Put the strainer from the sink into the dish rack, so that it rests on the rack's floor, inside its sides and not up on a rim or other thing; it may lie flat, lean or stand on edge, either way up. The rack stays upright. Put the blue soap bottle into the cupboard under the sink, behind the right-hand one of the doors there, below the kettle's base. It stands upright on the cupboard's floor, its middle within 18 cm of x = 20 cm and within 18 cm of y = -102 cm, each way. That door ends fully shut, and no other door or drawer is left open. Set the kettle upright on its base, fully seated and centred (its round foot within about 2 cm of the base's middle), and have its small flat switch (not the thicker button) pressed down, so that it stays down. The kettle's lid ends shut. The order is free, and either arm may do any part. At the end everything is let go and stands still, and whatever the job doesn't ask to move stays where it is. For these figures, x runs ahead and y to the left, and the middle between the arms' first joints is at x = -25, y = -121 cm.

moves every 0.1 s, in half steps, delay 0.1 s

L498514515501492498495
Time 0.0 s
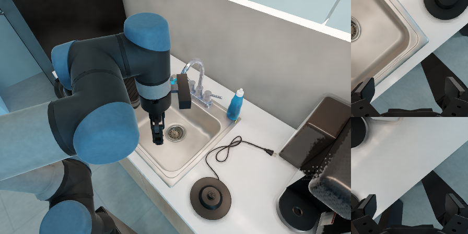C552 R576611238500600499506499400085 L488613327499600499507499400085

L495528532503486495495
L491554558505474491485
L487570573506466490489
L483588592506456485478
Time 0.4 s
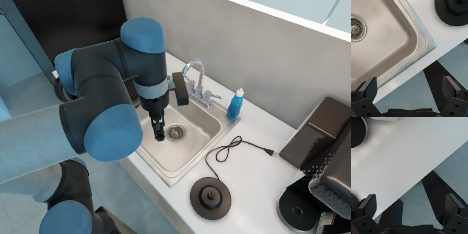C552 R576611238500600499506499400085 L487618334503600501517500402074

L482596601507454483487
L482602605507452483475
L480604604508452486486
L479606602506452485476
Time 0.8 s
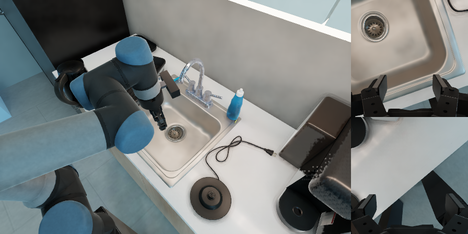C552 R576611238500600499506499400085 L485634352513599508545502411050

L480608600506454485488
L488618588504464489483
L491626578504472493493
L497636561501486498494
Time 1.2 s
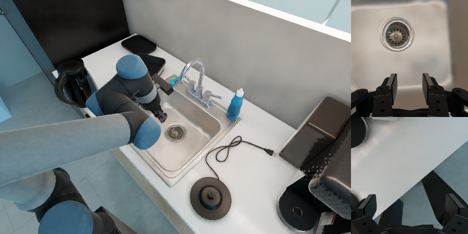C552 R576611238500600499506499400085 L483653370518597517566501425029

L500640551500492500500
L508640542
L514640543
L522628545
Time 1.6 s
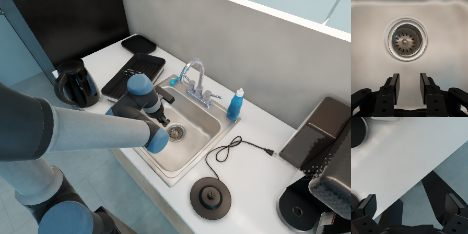C552 R576611238500600499506499400085 L485677380518596519570501429026

L532618549
L540600547
L543594546
L536570537
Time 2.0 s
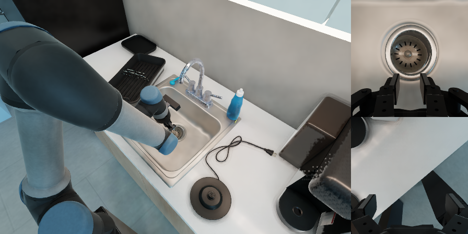C552 R576611238500600499506499400085 L492699391518597519570501429026

L529556529
L515528514
L507516504
L499504497
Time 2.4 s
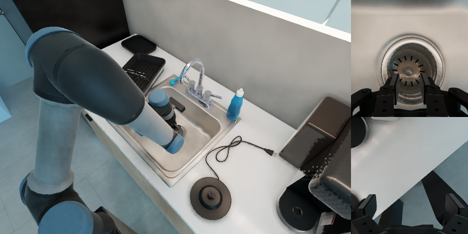C552 R576611238500600499506499400085 L496705395518597519570501429026

L499504497
L499502497
L499502497
L499502497
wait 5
L502518504
L504536509
L508548514
L510546515
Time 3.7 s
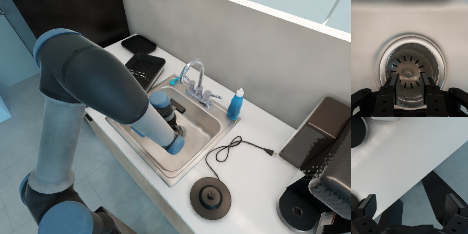C552 R576611238500600499506499400085 L496710395518597518570501429026

L509538512
L506532510
L503522506
L503518506
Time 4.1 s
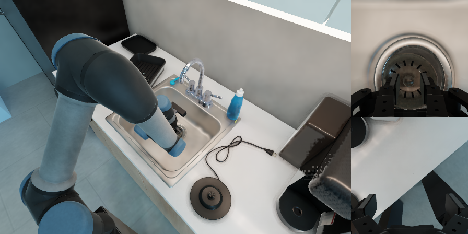C552 R576611238500600499506499400085 L498717396518597518570501429026

L501512505
L501512505
L502506504
L502502504
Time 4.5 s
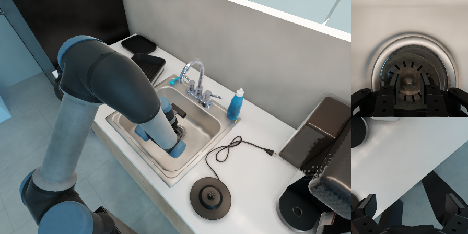C552 R576611238500600499506499400085 L498720396517597518570501429026

L501498505501500498474
L500500504501500498474
L500500504501500498475
L501500503500500500485
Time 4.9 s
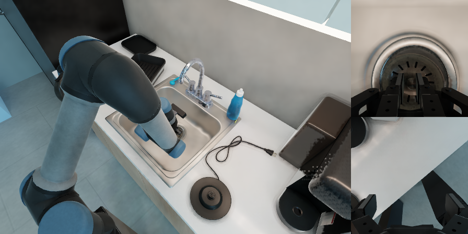C552 R576611238500600499506499400085 L498720397518597518570500429015

L500500500500500500485
L500500500500500500485
hold
hold
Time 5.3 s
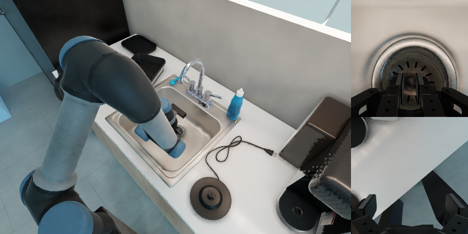C552 R576611238500600499506499400085 L498720397518597518570500429015

hold
L501480498
L505460496
L493436484
L482426475
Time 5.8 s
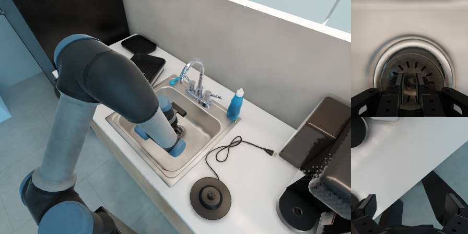C552 R576611238500600499506499400085 L498716396518597518570500429015

L457406458
L443392448
L437374446
L443366450
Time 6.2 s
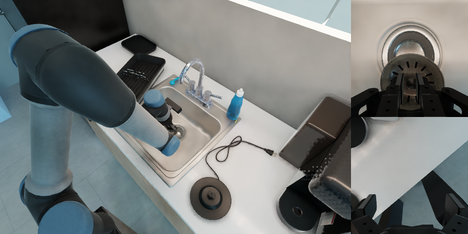C552 R576611238500600499506499400085 L490699389518597518570500429015

L461354468
L472350477
L481346496
L481346505
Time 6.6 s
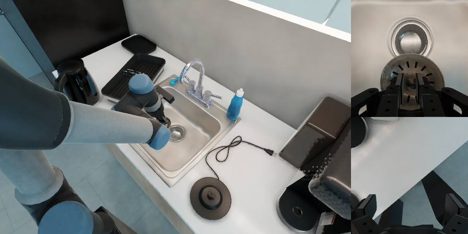C552 R576611238500600499506499400085 L483671383518597518570500429015

L456376544
L430406572
L404456604
L401480609
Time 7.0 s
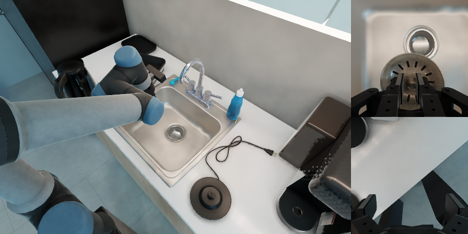C552 R576611238500600499506499400085 L474654391518597518570500429015

L397502616
L400500615
L399502617
L400502615
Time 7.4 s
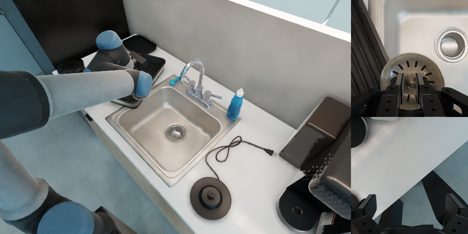C552 R576611238500600499506499400085 L456653412518597518570500429015

L405502606
L413502597
L433502574
L449502558
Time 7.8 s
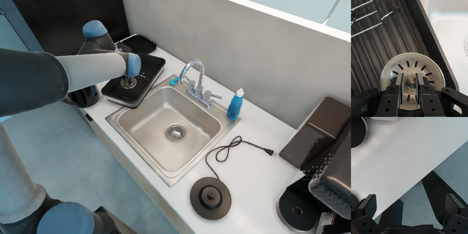C552 R576611238500600499506499400085 L438654432518597518570500429015

L474500529
L487498513
hold
hold
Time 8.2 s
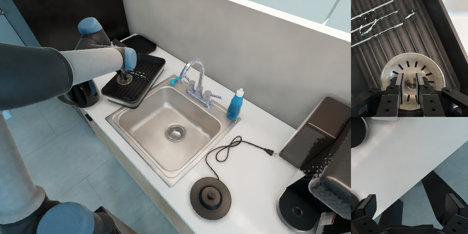C552 R576611238500600499506499400085 L435654435518597518570500429015

L500516500
L500536500
L500562500
L500572500
L500566500
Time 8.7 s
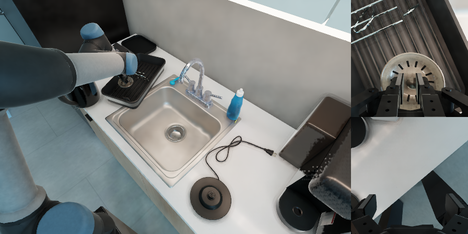C552 R576611238500600499506499400085 L435661436518597518570501429015

L498552499
L499536497
L499530497
L499518497500500500514
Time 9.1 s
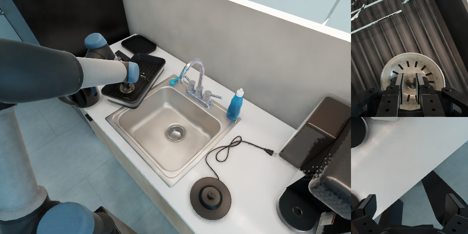C552 R576611238500600499506499400085 L435670436518597518570501429015

L499510497500500500512
L499504497498500499512
L499502497498500499505
hold
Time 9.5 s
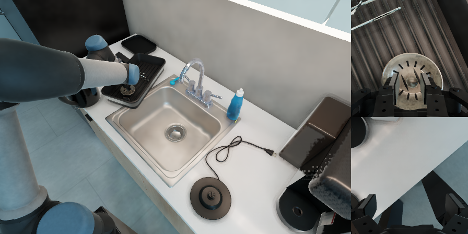C552 R576611238500600499506499400085 L435671436518597518570500429027

hold
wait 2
L500478500
L500456500
L506422485503504499500
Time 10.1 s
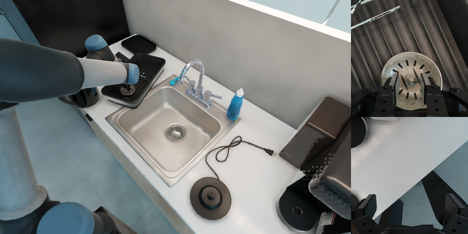C552 R576611238500600499506499400085 L435670435519597518570500429027

L515406471503508499500
L533394440504518498500
L546396418503524495500
L575414396503532495506
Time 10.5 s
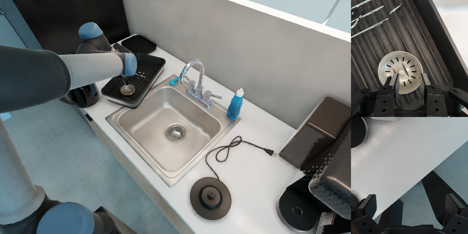C552 R576611238500600499506499400085 L439652426521596517563500423027

L597432387502534497506
L616450383503538499511
L619456382500538500505
L620460383500538500510
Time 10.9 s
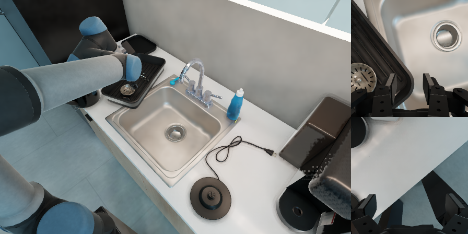C552 R576611238500600499506499400085 L457642406526596513545500411038

L622462384500538500505
L622462384501538498511
L623462387500538500506
L633466404500540500509
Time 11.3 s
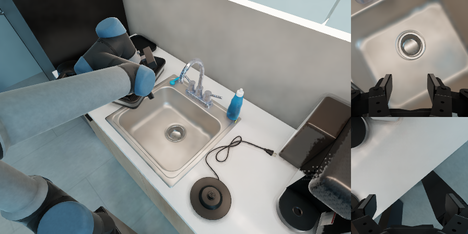C552 R576611238500600499506499400085 L476636388528596507525500403046

L642470421500540500500
L649478460501540498506
L648482485498536499500
L646490521498534499500
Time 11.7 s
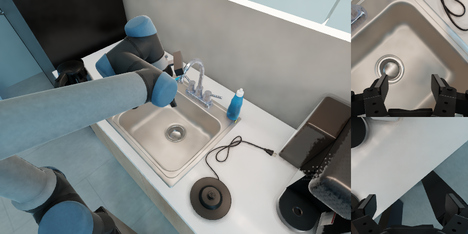C552 R576611238500600499506499400085 L505631376529596500498500400055

L644496536498532499500
L641500553501530498500
L639500556501530498500
L638500558501530498500
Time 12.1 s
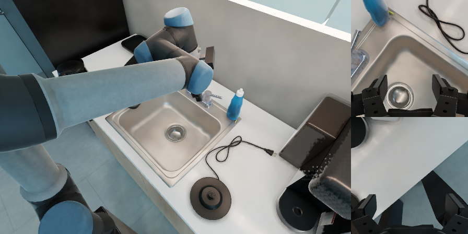C552 R576611238500600499506499400085 L526630383529595494481500402055

L639502556498530499500
L628502550498526499500
L617502546498524499500
L588502536501518498500
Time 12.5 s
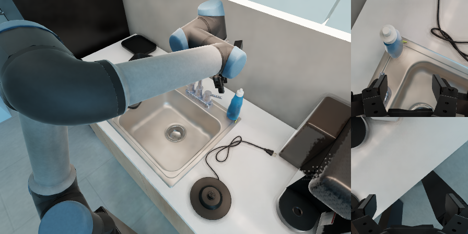C552 R576611238500600499506499400085 L552631394528595489463500407055

L570502527500514500500
L537500512500508500500
L519500504
L504500498
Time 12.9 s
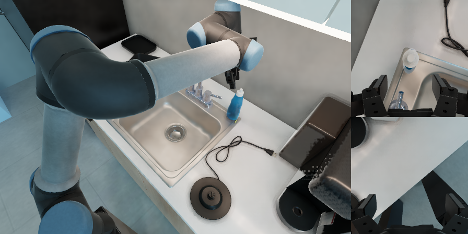C552 R576611238500600499506499400085 L560631397528595487458500409055

L504500498
hold
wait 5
L508514498500512500500
L515526495500524500500
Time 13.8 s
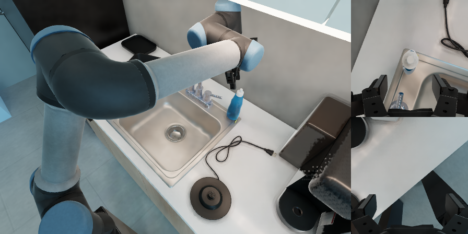C552 R576611238500600499506499400085 L561631397528595487457500410055

L525546489500534500500
L529556487500536500500
L526562487500524500500
L519560488500512500500
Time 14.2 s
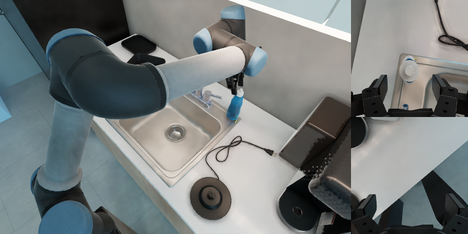C552 R576611238500600499506499400085 L565639395525595482440500420055

L511546490
L507536492
L504520498
L501512498
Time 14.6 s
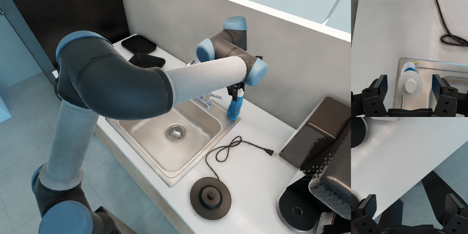C552 R576611238500600499506499400085 L567647394524595481438500422055

L498506499500500500460
L498504499500500500460
L498504499500500500460
L500500500500500500461
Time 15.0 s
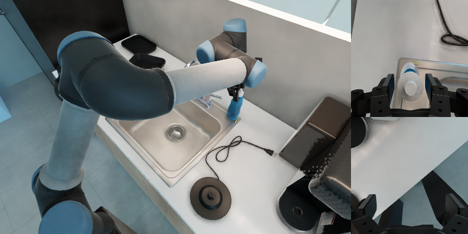C552 R576611238500600499506499400085 L567648394524595481438500422032

L500500500500500500475
L500500500500500500475
L500500500500500500475
L497482498
L494464494
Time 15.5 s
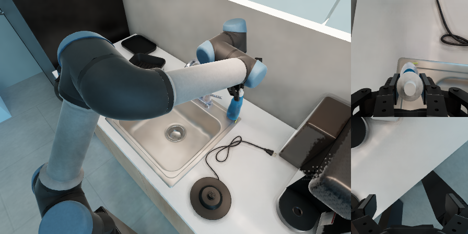C552 R576611238500600499506499400085 L567648394524595481438500422025

L467460473500492500490
L441468454501486498490
L411478431501478498490
L401480423501476498490
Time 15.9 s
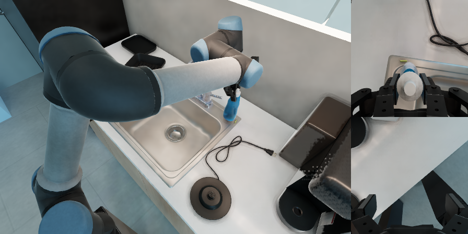C552 R576611238500600499506499400085 L558643386525595482444500417025

L387484420500472500490
L381486423503472499490
L372490426503470499490
L368492429503470499490
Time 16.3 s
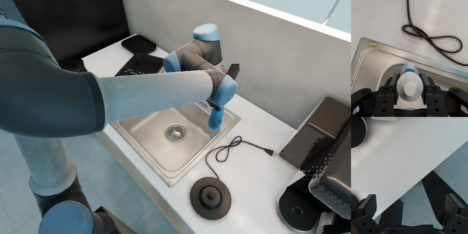C552 R576611238500600499506499400085 L537642372528595487459500409025

L364494431500468500490
L364494431500468500490
L363494433501468498490
L364494431501468498490
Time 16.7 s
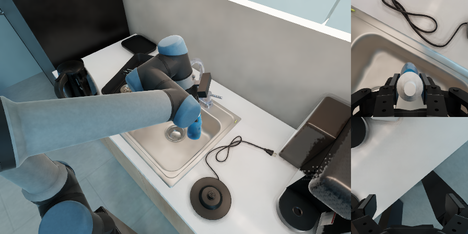C552 R576611238500600499506499400085 L513642359529595493478499403025

L364496431501468498490
L364498431501468498490
L367498433503470499490
L371498435502470501490
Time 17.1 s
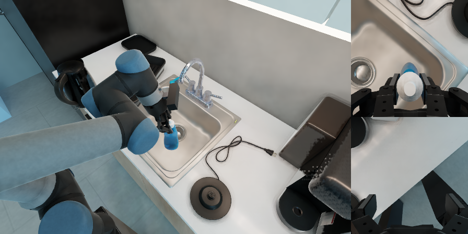C552 R576611238500600499506499400085 L492641348531595498494500400025

L394502440500476500490
L411506443500480500490
L437510453500488500490
L448508458500490500490
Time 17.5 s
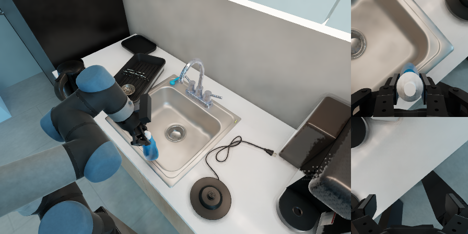C552 R576611238500600499506499400085 L473642337531595502509500400025

L472506477
L486502489
hold
hold
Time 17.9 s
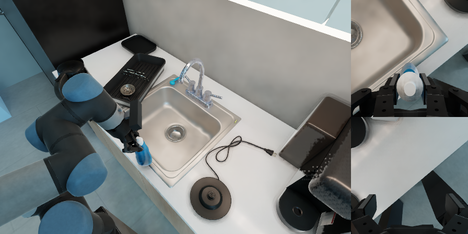C552 R576611238500600499506499400085 L468643333531595503512499401025

L499512502
L499526502
L500530500
L500524500
L500514500
